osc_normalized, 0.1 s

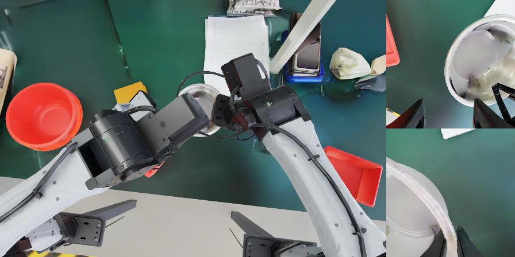R 342 -97 171, 17 24 -96, -11 -96 -26, 9. L 279 14 236, 34 -14 -93, 72 -60 35, 42. Camera 176 -39 750, 21 2 -98, 11 -99 0

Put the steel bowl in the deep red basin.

[0.000, 0.000, 0.000, 0.000, 0.000, 0.000, 1.00, 0.000, 0.000, 0.000, 0.000, 0.000, 0.000, 0.13]
